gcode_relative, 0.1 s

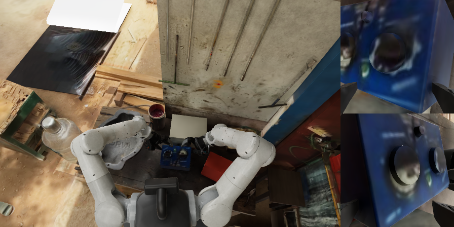R 361 -144 158, 1 65 -76, 22 74 63, 80. L 376 -12 153, -19 -58 -80, 8 80 -60, 80. Camera -99 -34 1329, 52 -1 -86, -4 -100 -1

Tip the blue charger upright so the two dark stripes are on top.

T1 G91 G1 X-3.1 Y0.1 Z1.8 A-0.1 B-0.9 C0.0 S79.5
T2 G91 G1 X-3.2 Y0.8 Z1.2 A-0.2 B-1.1 C0.0 S79.6
